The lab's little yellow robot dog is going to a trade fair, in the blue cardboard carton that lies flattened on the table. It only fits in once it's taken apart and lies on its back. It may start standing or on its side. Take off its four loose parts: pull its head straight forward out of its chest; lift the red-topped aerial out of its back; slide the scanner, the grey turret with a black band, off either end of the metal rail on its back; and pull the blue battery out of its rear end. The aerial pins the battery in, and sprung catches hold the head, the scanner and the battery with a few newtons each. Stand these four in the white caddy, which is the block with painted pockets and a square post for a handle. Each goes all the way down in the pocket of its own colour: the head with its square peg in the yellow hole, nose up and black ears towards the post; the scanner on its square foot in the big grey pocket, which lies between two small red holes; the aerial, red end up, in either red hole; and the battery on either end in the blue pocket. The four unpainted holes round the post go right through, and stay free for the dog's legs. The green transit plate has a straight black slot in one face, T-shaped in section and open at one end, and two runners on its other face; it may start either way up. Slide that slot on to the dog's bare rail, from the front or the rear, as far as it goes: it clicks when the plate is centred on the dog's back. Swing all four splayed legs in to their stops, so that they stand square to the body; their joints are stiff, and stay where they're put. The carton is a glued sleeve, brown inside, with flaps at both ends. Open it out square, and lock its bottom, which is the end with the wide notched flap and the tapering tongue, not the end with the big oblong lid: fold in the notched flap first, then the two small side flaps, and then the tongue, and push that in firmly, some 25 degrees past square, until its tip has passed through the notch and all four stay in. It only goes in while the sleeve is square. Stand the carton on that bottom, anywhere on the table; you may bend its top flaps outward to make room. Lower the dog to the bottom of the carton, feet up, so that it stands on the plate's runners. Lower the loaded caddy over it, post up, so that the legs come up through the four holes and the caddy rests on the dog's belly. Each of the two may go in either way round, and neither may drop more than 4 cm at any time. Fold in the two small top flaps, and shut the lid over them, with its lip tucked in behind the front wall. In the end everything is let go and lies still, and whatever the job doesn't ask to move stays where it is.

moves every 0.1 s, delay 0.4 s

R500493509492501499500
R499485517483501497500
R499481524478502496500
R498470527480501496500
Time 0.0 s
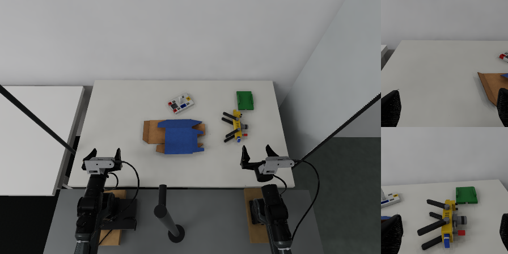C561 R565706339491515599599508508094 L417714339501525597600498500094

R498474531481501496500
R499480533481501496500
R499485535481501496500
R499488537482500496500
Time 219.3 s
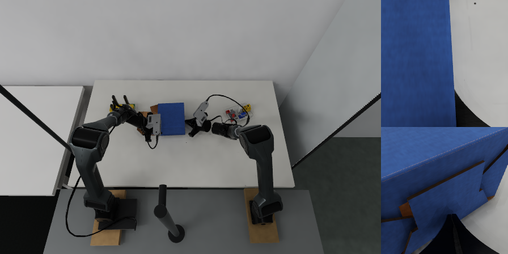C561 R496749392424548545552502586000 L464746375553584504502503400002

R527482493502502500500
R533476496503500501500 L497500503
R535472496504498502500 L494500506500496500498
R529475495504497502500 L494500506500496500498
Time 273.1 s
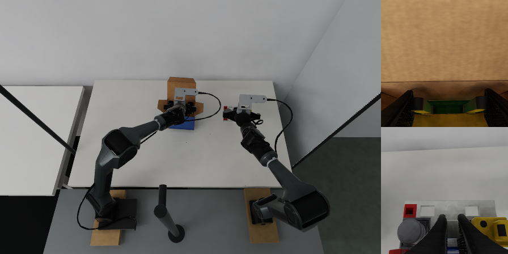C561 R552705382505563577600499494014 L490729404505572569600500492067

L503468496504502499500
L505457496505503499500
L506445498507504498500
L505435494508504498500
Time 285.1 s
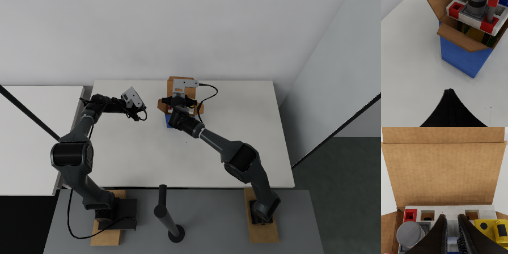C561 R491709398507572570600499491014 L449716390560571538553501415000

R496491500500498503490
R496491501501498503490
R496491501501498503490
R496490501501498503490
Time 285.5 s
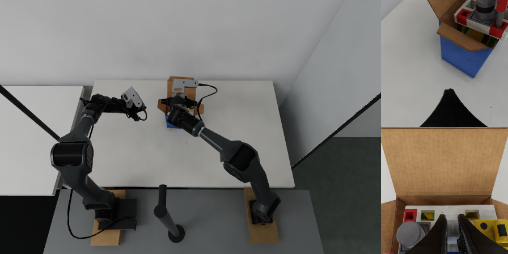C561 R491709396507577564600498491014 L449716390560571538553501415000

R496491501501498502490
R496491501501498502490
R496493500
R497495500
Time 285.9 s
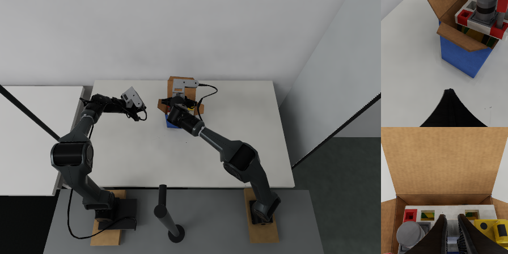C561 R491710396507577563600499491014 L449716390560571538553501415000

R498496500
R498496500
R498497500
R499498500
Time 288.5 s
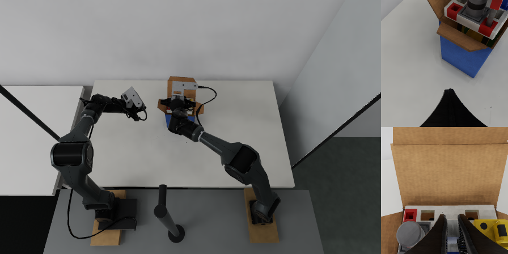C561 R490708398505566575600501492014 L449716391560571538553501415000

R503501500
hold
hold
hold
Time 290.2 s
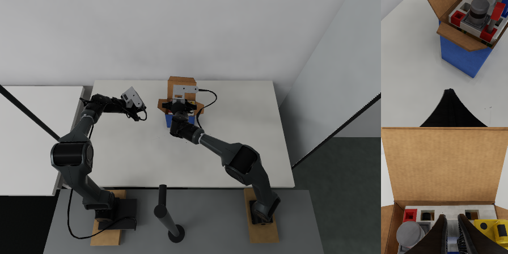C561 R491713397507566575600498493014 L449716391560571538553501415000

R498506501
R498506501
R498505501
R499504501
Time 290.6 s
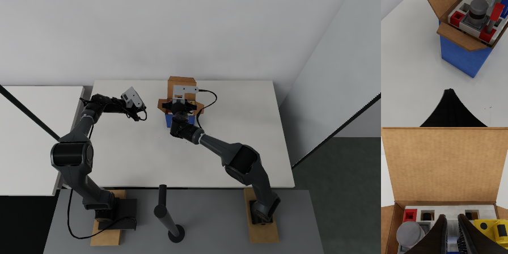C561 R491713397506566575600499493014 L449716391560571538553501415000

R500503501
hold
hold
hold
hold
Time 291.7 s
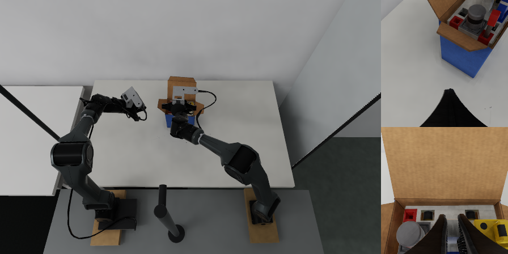C561 R491716397506566575600499494014 L449716391560571538553501415000

R500509501
R500510501501501501490
R500509501
R501508500
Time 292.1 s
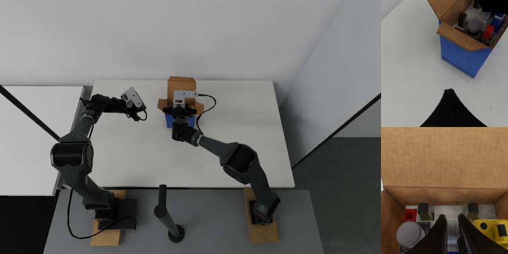C561 R491722397506567574600498494014 L449716391560571538553501415000

R501508499
R501506499
R501505499
R501504499
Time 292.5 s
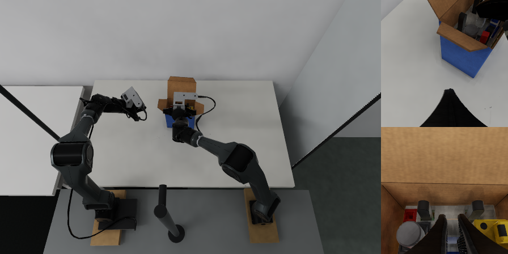C561 R490725398505566575600499494014 L449716391560571538553501415000

R501503499
R502502499
R502501499
R502501499
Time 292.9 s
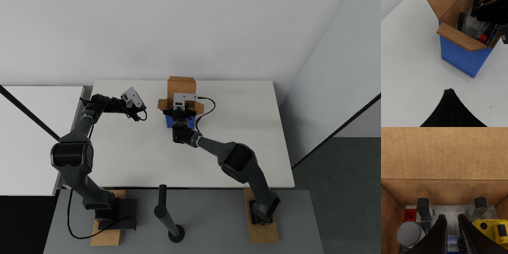C561 R490727398504566575600500494014 L449716391560571538553501415000

R502501499
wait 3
R501500499500501500514
R501500499500500500511
R501500499500500500509
R500501498
R500501498
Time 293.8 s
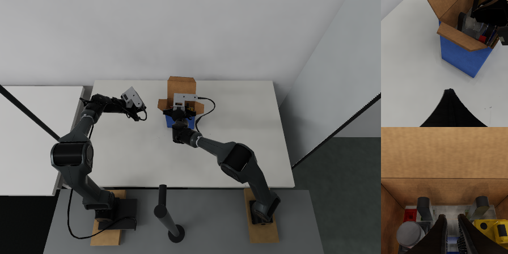C561 R490727398504566575600500494015 L449716391560571538553501415000

R500501498
R497477494501500502500
R493452491503499504500
R498449486501500502500
R504455485499501499500
R506476489498501497500
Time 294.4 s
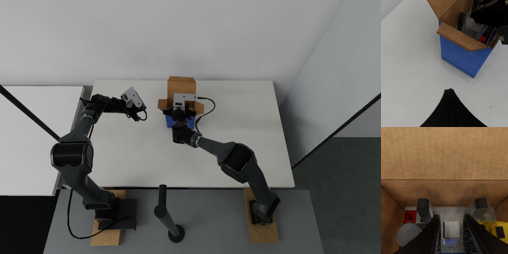C561 R490726398504565575600500494024 L449716391560571538553501415000

R504491495498500498500
R501498499
R499499501
R499498501
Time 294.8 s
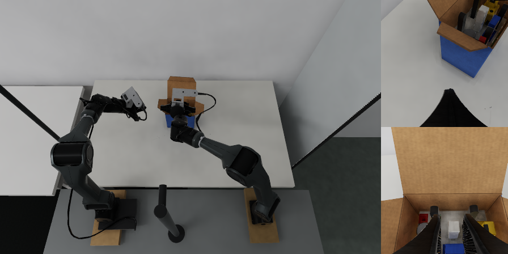C561 R489712394504565576600502494024 L449716391560571538553501415000

R499498501
R499499501
R499499501
R499499502
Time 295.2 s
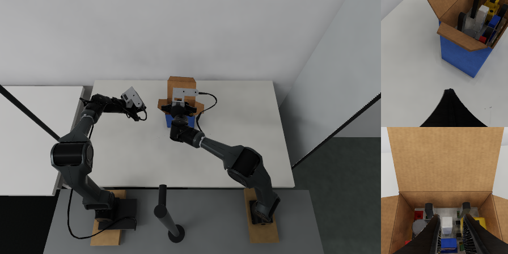C561 R491711393505566575600500493024 L449716391560571538553501415000

R499499502
R499499501
hold
hold
hold
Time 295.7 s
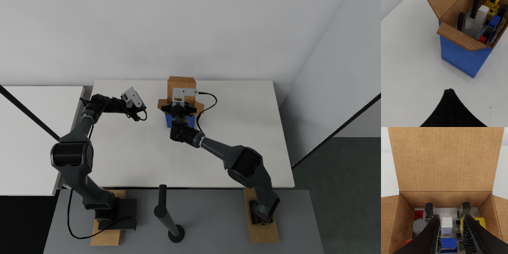C561 R491711393505566575600499493024 L449716391560571538553501415000

hold
R514497501498496499476
R529494502497492499476
R534495502496491498489
R530497501496487498500
R522500499495482498500
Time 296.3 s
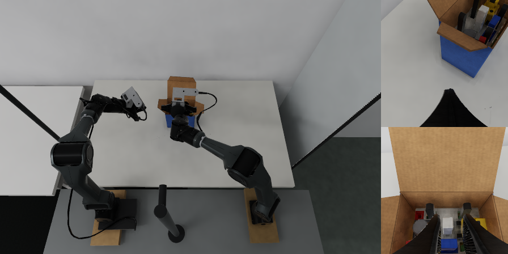C561 R491711393504566575600500494018 L449716391560571538553501415000

R517502498494478499500
R515501498493477499500
R519509494491477499500
R523516491490478499500
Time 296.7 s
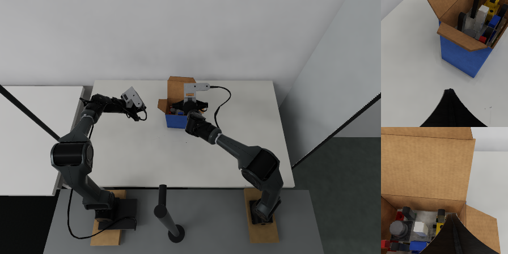C561 R502707394498568573600498505000 L449716391560571538553501415000

R523517494494477502500
R521514500500476505500
R520509505504476508500
R519506507506477510500
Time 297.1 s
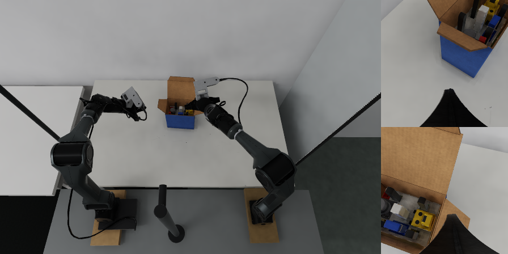C561 R512708393485576564596495528000 L449716391560571538553501415000

R509507501504477511500
R500511493502477511500
R492521492498484510500 L511508506500502500500
R490530495496491510500 L521517512500503500500
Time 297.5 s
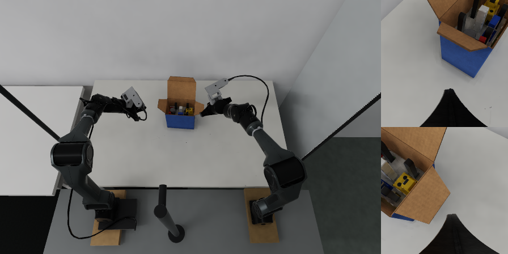C561 R523713391469579553583496555000 L449716391560571538553501415000

R490533498494496510500 L529523517500504499500
R491527501494500510500 L526518514501503499500
R491522506497503511500 L523510514501500499500
R491519511499504512500 L521504515502497500500
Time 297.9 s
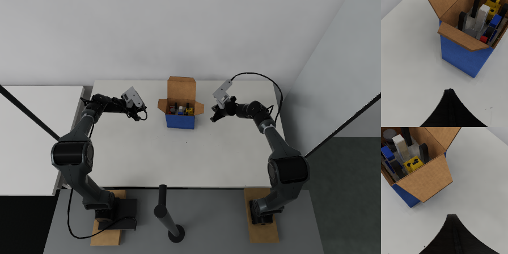C561 R527716389454575547565492575000 L450718391560571538553500415000

R491514511499505511500 L515500511502497500500
R492509508497506511500 L509498506
R478506511494506511500 L503497502
R464506515493506511500 L502496502
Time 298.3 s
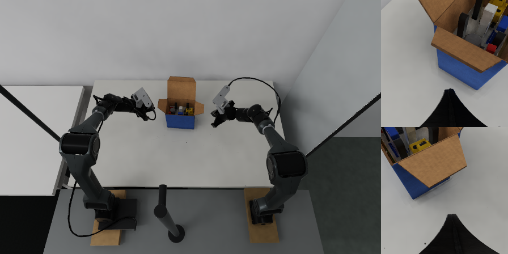C561 R527723388451575544560492580000 L458725396561571536551500414000

R461505515493506511500 L502495501
R471504510494505511500 L502495501
R483504505494505510500 L501496500
R480481505496504510500 L510480500502501499500
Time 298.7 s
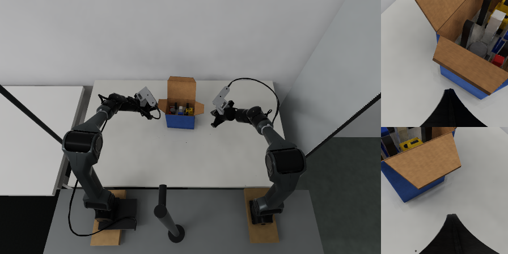C561 R526726391451573548560489579000 L460726398560571537552500415000

R471456506498503511500 L519464500504502499500
R465456504496503511500 L525463497502502500500
R463464498493504510500 L525470493500502500500
R463482495491504510500 L523484491
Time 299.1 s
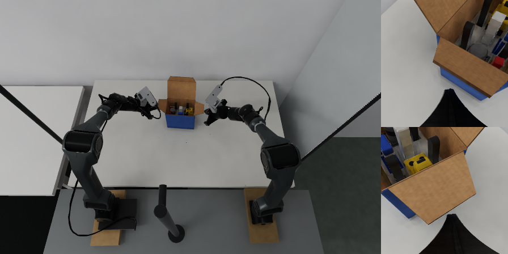C561 R519726393450573547560490580000 L461725398560571538553500415000

R465493496491504510500 L522492492498500501500
R466499499492504510500 L521497494
R466504501492504510500 L521500496
R470511502492505509500 L517506500
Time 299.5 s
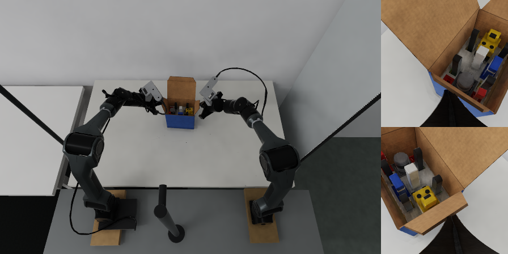C561 R512715395450572548560488580000 L468716398561570538552501415000

R473516503492506509500 L514511501500498501500
R478515506495506509500 L509514504501498501500
R481512508497506509500 L506514506502498501500
R486508507497506509500 L502510505
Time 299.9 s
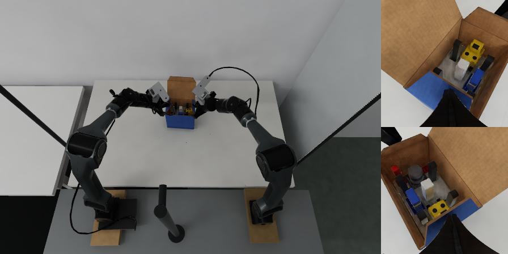C561 R505715394449573546559491580000 L476716395561571535551498414000

R488507505496506509500 L499507504
R490506503495505509500 L497505502
R490505503494505509500 L497505502
R504498504495505509500 L497491500502496502500
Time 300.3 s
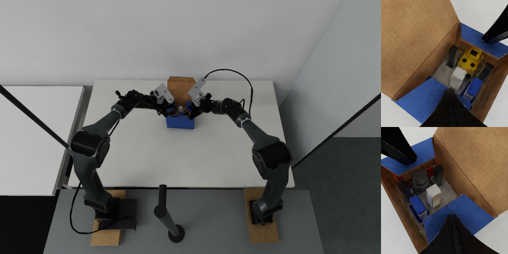C561 R501718395450573546560491580000 L480718396561570536552499415000

R517491505496505509500 L497476499502493502500
R529484506497504509500 L497463497502490502500
R525481505498503508500 L497462498504492501500
R523477508498500509500 L500460507504488500500
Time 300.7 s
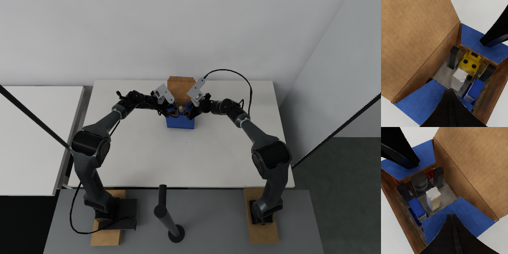C561 R501718395449572547560491579000 L480719396561570537552499415000

R523477512498497510500 L503462515503484500500
R514479510498497510500 L502470515503486500500
R512482516498496510500 L504469520504484499500
R511485520498495510500 L507468526505482499500
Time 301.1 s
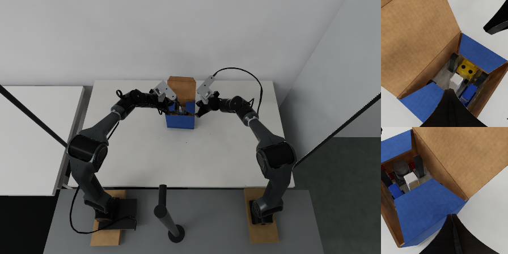C561 R511717397449572547561492579000 L480711395557571541560499420000

R513486525498493511500 L512465534507479498500
R512486525498494512500 L513467536508479497500
R504487518497495512500 L509473531508484498500
R497487509496495512500 L507473528508486498500
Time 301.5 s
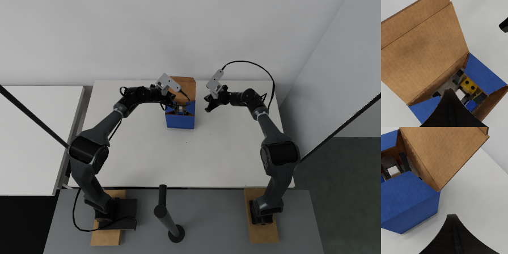C561 R520712402447571546557490582000 L483703399550571549571498430000

R491487502496495512500 L506473526509489498500
R490487499496496512500 L505472524510490498500
R490487499496497512500 L504472522510492499500
R489486499497497512500 L502473519510493500500
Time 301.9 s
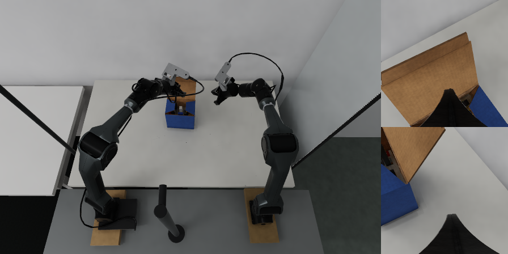C561 R527711410444571542551490585000 L488697407540571559584497446000

R489486499497497512500 L501474517510494500500
R488486498497498512500 L499476514510496500500
R487486497497499512500 L495477514509494501500
R486485497497500512500 L492477515508492502500
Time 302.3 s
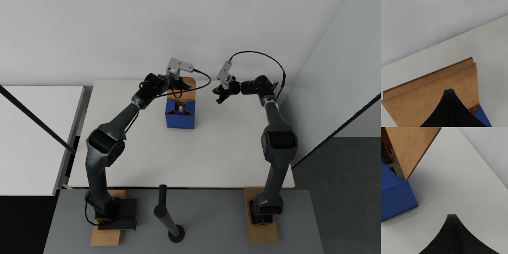C561 R529711411442571539548492587000 L491695412535570563589496455000

R486485497497500512500 L490477516508489503500
R487486498498500511500 L489477516507488503500
R489487500498500510500 L490477514508491502500
R492490501499501508500 L492478511509495502500
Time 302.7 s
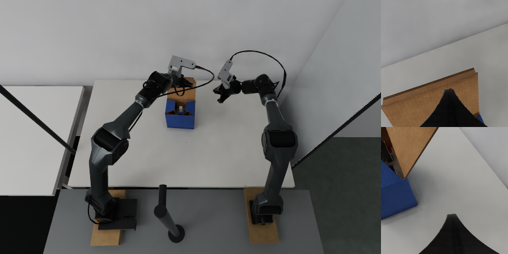C561 R529712411441571537547492588000 L492694414531570565592495461000

R494492501500501505500 L493477510510498502500
R497495501500501503500 L494477510511500502500
R498497500 L494476510511500502500
L493476510511500502500
